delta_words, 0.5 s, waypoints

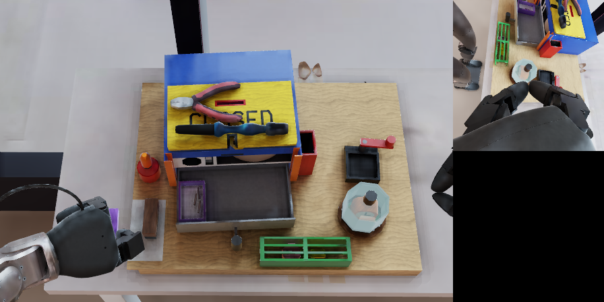R 260 703 290, -62 74 26, 2 -31 95, 0, tips -10 74 122, -9 82 120, -47 34 57. L -186 815 271, -5 94 34, 100 4 3, 38, tips 27 53 121, 30 100 126, 51 33 44. Camera 892, -1 89 45, 100 1 0

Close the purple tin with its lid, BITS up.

R right 0 tipaway 0t500501500i500500500 L right 98 up 28 away 34 tipaway 2 ccw 1 tipright 1 close 38t500499500i500501500m500500500
